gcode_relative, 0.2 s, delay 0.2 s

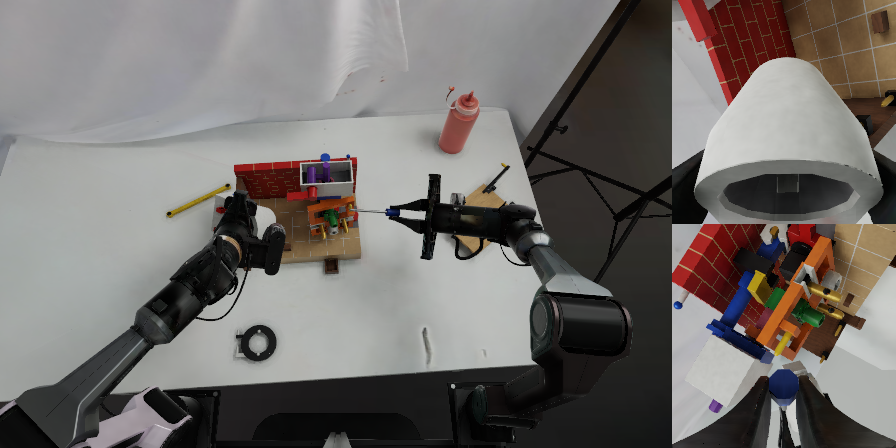R 361 -137 200, 32 87 -36, -86 10 -51, 14. L 328 160 241, 71 -3 -71, -68 25 -69, 77. Camera -7 -10 940, 42 0 -91, -3 -100 -1

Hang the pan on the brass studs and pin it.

T1 G91 G1 X0.0 Y0.0 Z0.0 A0.0 B0.0 C0.0 S0.0
T2 G91 G1 X-9.2 Y-23.2 Z0.5 A4.2 B1.7 C-6.2 S36.7
